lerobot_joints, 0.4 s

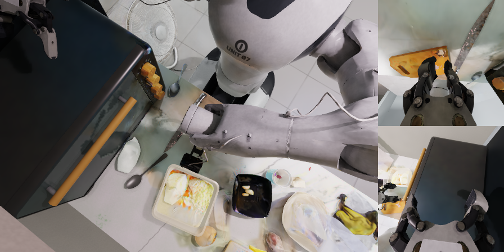R joints -82 17 128 -107 21 13 64, 456 -347 433, 80 20 -56, 26 -97 2, 120. L joints -38 -78 37 -100 -100 55 -15, 354 33 73, 0 0 -100, 17 -98 0, 18. Camera 448 53 771, -15 -10 -98, -56 83 0
{"right_j1.pos": -82.2, "right_j2.pos": 17.1, "right_j3.pos": 127.6, "right_j4.pos": -107.3, "right_j5.pos": 20.6, "right_j6.pos": 13.4, "right_j7.pos": 64.0, "right_grip.pos": 100, "left_j1.pos": -38.1, "left_j2.pos": -78.4, "left_j3.pos": 36.8, "left_j4.pos": -100.2, "left_j5.pos": -100.3, "left_j6.pos": 54.9, "left_j7.pos": -15.4, "left_grip.pos": 15}

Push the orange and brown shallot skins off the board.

{"right_j1.pos": -82.2, "right_j2.pos": 17.1, "right_j3.pos": 127.6, "right_j4.pos": -107.3, "right_j5.pos": 20.6, "right_j6.pos": 13.4, "right_j7.pos": 64.0, "right_grip.pos": 100, "left_j1.pos": -37.5, "left_j2.pos": -78.5, "left_j3.pos": 37.3, "left_j4.pos": -100.2, "left_j5.pos": -100.1, "left_j6.pos": 54.3, "left_j7.pos": -14.7, "left_grip.pos": 42}
